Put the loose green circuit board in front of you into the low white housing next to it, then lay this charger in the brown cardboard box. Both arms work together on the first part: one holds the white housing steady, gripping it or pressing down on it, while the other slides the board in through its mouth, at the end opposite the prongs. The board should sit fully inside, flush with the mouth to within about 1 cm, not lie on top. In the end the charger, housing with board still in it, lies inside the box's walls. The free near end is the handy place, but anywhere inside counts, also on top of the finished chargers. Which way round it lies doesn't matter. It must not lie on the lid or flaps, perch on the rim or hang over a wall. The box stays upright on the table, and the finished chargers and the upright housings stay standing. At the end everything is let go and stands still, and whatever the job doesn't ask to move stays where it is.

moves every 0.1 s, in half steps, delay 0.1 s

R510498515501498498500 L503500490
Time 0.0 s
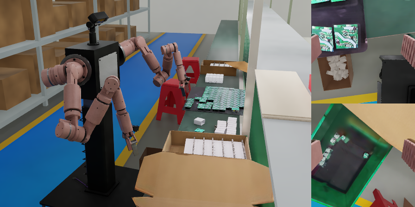C520 R477682586525596489534480408081e424652575 L553683794525596489466498406081e518656834

R524492531505496496500 L506504485
R547486560508492493500 L513506464500504500500e519484503
R568480585510490490500e548480517 L521506445499506497500e523478499
R576480599513488489500e548480521 L524506443502504496500
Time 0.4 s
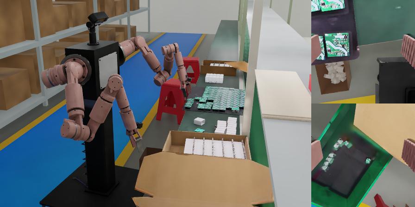C520 R484681595529596493537483409081e428651579 L556683787525596487464497407081e520654832

R574484598513488489500 L525506438501504498500
R578488604513488489500 L524506436501506498500
R578488604513486489500 L526506437501506498500
R577490606513486489500 L526506437499504497500
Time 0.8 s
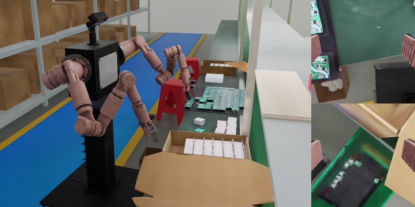C520 R500678615536593505543488410081e438650587 L562684773527595486461497408081e524651826

R575492605513488489500 L524506436499504497500
R575494605514488487500 L524506436501506498500
R575496605513488489500 L526504437501506498500
R575498605513488489500 L526504437499504497500
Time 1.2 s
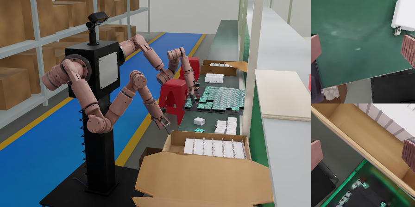C520 R519677639544588518550493414081e445651600 L568684757529594484457498410081e527647816

R575500605513488489500 L526506437499504497500
R571508603515488490500 L524508436501506498500
R571512603515488490500 L526506437502504496500
R569522599512488491500 L525506438502504496500
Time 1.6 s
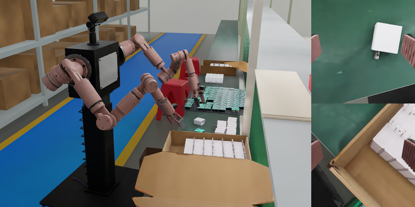C520 R533679657548582529556497417081e448651611 L573684745531593482454498411081e529643809

R569526599512488491500 L522506439501506498500
R564534596512488491500 L519504449
R561540593512490491500 L517504461501502498500
R550538575511492492500 L510506474
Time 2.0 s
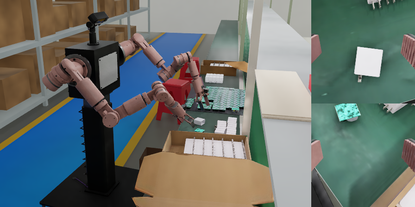C520 R548686677551576540563499422081e450651623 L578685732532593481451499413081e529638800

R539534562507492495500 L505506487
R526522544505496496500 L502506496
R516510529 L499506502
R508502514 L498506504
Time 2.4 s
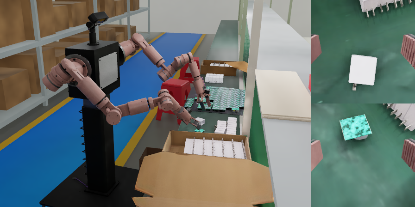C520 R556693687552572546566500425081e452649630 L580685729533592480451499413081e529636798

R503496506 L498506504
R503494504 L498506504
R503494504 L498506504
R500494504
R500496504
R501498503
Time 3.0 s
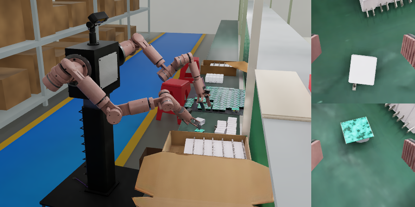C520 R556693688552572546566500425081e452649631 L580685729533592481451499413081e529636798

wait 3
R508512511 L493512505501504503500
R515524522 L485524507502506505500
R525540537502498501495 L469550519505508507492
R534552546502498501495 L456570526508512511492
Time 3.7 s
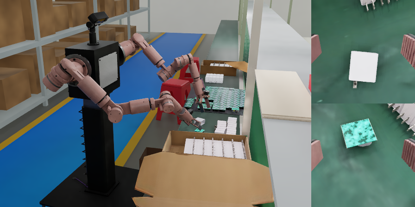C520 R559697692553572546566500425081e453646634 L577688730530593481448499415081e529638799

R526542539 L460574524508512511490
R518528530 L470566518506510510495
R512516516 L484550509503506506500
R506508510 L496534503
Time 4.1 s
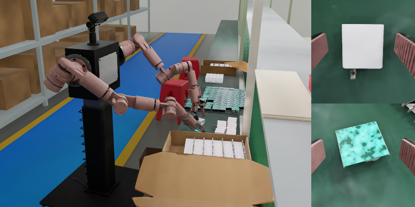C520 R564705699552572547567500425077e458638641 L570702734522596483441499419070e526644803

R503502504 L500520500
L502512501
L500506500
hold
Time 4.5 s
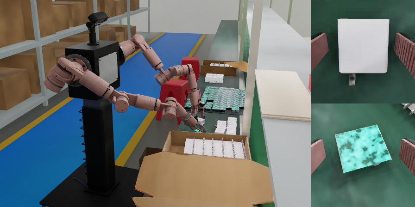C520 R565706699552571547566500425077e459635642 L570706734521596483441499419070e526645803

hold
hold
hold
R500502500500500500460 L500500500500500500467
R500500500500500500460 L500500500500500500467
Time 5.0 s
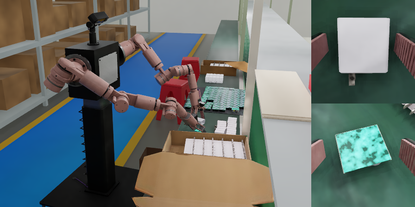C520 R565706699552571547566500425072e459635642 L570706734521596483441499419066e526645803

R500500500500500500469 L500500500500500500477
R502500501500500500488 L500500500500500500491
R500500500500500500491 L500500500500500500491
R500500500500500500491 L500500500500500500491
